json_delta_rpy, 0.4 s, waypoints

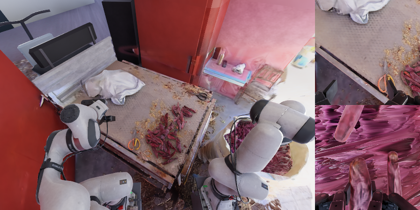R 225 -774 42, 0 0 -100, 20 -98 0, 38. L 354 360 401, 49 0 -87, 0 -100 0, 89. Camera -114 67 1093, 63 -4 -78, -7 -100 -1

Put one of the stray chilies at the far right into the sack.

{"right": {"position": {"x": 1.2, "y": -2.2, "z": -0.7}, "rotation": {"roll": 0.0, "pitch": 0.0, "yaw": 0.1}, "grip": 0.52}}
